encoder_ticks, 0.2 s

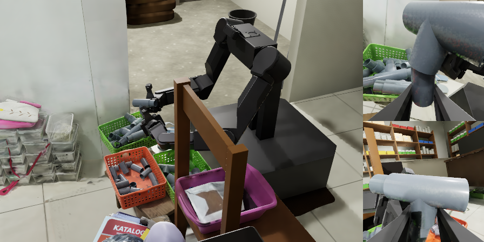R joints -17 13 11 -76 -32 49 -7, 488 -73 259, 56 75 34, 83 -53 -19, 36. L joints 43 -14 -46 57 68 -55 -37, 481 -39 215, 0 -97 -25, -93 -9 37, 29. Camera 859 1489 1279, -28 -78 -56, -94 34 0
1856,2194,2170,1188,1679,2604,1967,36,2535,1883,1523,2693,2818,1417,1628,29

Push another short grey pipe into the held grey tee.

1858,2193,2169,1185,1677,2601,1970,1,2530,1878,1523,2714,2823,1428,1622,0
